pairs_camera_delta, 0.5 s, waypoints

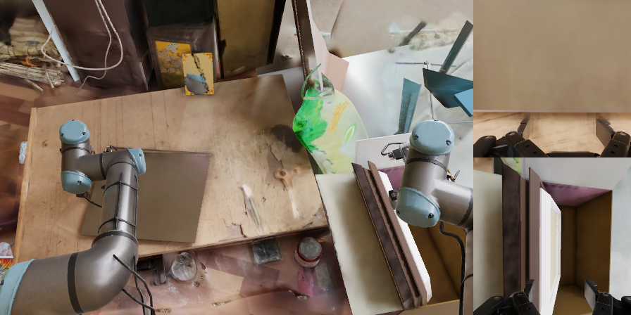R 450 119 1028, 27 51 81, 95 -28 -14, 68. L -496 89 1384, -17 52 84, -7 84 -53, 87. Camera 1231, 0 -53 -85

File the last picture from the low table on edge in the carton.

R: position x=+0 y=+0 z=+0 grip=-1 | L: position x=+101 y=+19 z=-10 rotation rx=+0.2 ry=-0.8 rz=-0.3
